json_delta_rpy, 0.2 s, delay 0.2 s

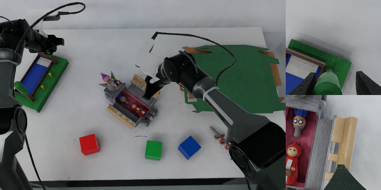R 385 -13 115, 26 34 -90, 88 -48 7, 0. L 515 330 131, 41 0 -91, 4 -100 1, 41. Camera 4 -3 850, 42 1 -91, 0 -100 -1

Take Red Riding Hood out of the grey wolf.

{"right": {"position": {"x": -2.9, "y": 1.2, "z": -1.0}, "rotation": {"roll": -0.1, "pitch": 0.2, "yaw": -0.4}}, "left": {"grip": 0.45}}
